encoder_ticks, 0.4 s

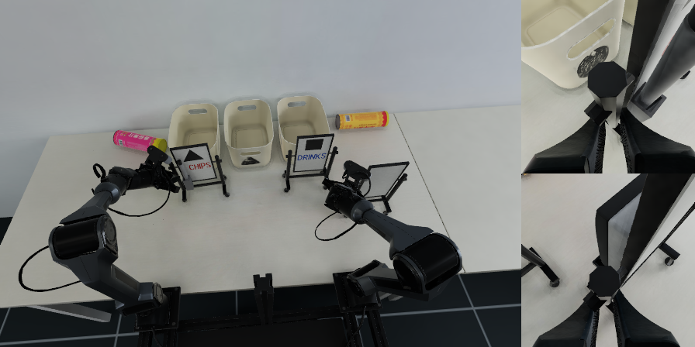R joints 24 75 -34 -50 48 98, 268 -326 139, 46 -44 -77, -69 -73 0, 13. L joints 9 96 -54 -55 38 96, 389 253 137, 48 -41 -78, -65 -76 0, 13. Camera -152 -21 941, 55 -2 -84, -8 -100 -3
2316,2901,1659,1482,2598,3160,13,2155,3141,1431,1425,2480,3137,13

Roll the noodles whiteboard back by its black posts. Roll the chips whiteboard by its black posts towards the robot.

2530,2726,1787,1508,2615,3095,0,2155,3141,1431,1425,2480,3137,0
